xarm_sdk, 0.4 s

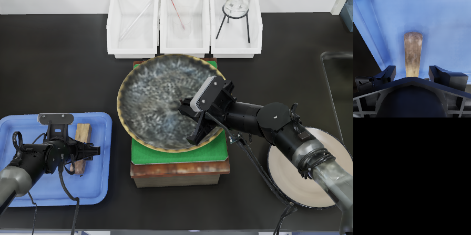R 383 -12 218, 47 73 -50, -85 52 -4, 5. L 347 279 71, 48 -2 -87, 1 100 -1, 65. Camera -1 -1 869, 48 2 -88, 0 -100 -2
right.set_servo_cartesian([382.6, -12.4, 217.7, -175.2, 59.8, -117.5])
right.set_gripper_position(53)
left.set_servo_cartesian([347.4, 278.8, 70.9, -179.1, 29.0, 179.8])
left.set_gripper_position(656)

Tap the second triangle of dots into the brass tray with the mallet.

right.set_servo_cartesian([382.6, -12.6, 217.7, -175.2, 59.8, -117.5])
right.set_gripper_position(0)
left.set_servo_cartesian([349.3, 279.8, 70.8, -180.0, 29.5, 179.2])
left.set_gripper_position(668)
